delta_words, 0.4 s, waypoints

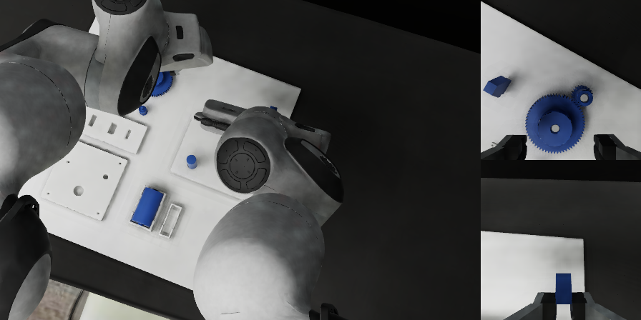R 48 1050 299, 16 88 45, 96 -2 -29, 11. L -143 1054 386, 2 100 -1, 99 -2 12, 52. Camera 1109, 0 98 22, 100 0 0

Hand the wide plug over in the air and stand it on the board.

R left 6 down 30 away 12 tipaway 2 cw 1 tipleft 1 close 10 L left 3 down 9 away 2 tipaway 1 cw 2 tipleft 1 open 1
